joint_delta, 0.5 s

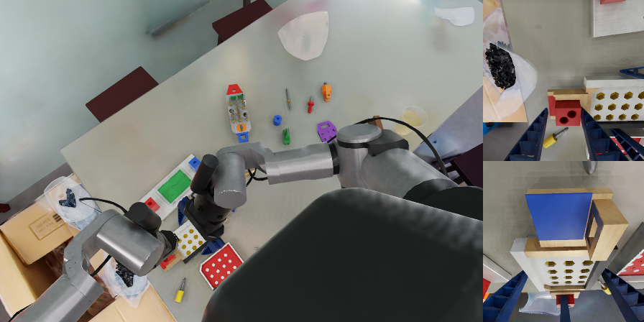R joints -41 -33 56 -87 -63 57 48, 314 26 23, 0 50 -87, -100 0 0, 97. L joints -65 42 -80 -97 67 71 18, 314 112 45, -1 1 -100, 1 -100 -1, 43. Camera 142 -1 886, 28 -23 -93, -64 -76 0

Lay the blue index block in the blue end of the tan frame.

R498450480427483533525501 L475524519454525536483499
